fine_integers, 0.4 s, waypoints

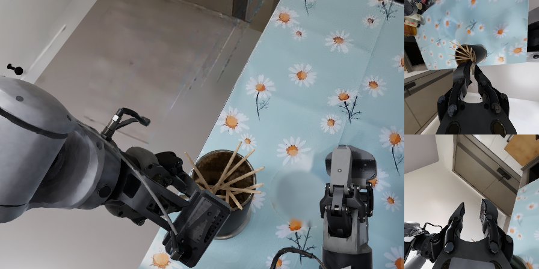R 472 -86 316, 83 39 40, 53 -35 -77, 35. L 352 74 259, 31 -48 -82, -89 16 -43, 4. Camera 229 -10 757, 39 19 -90, 43 -90 0
47184,-8558,31632,-12466,3566,-14976,3537,35168,7428,25873,17805,-23618,9293,425

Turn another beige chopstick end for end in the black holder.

47190,-8561,31631,-12470,3547,-14980,3624,36286,12065,32586,17834,-19810,8873,0
